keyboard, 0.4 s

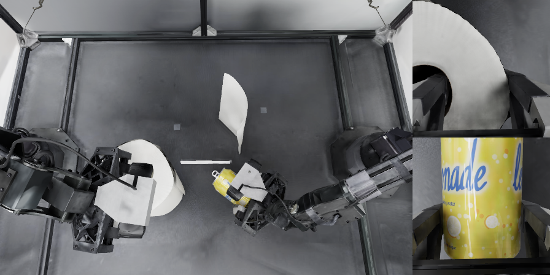R 95 728 61, -36 90 25, 58 1 81, 64. L -125 505 28, 34 94 -3, -11 0 -99, 45. Camera 799, 0 96 28, 100 0 0

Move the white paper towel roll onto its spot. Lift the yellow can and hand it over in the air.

R> a3 r17 s50 i2 q6 j3 x41 L> x45
